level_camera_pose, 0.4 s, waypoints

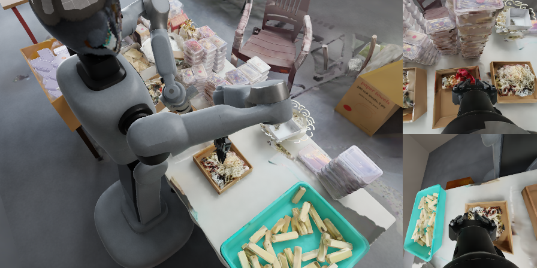R 93 1080 546, -2 84 -53, -50 45 74, 22. L -15 1107 777, 31 93 19, 56 -1 -83, 18. Camera 1220, 1 84 54, 100 -1 0
R523770386498584447450545574022 L496777444531593519556499417018

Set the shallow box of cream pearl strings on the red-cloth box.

R533782367469589467438507578022 L519782424525595517556500417019
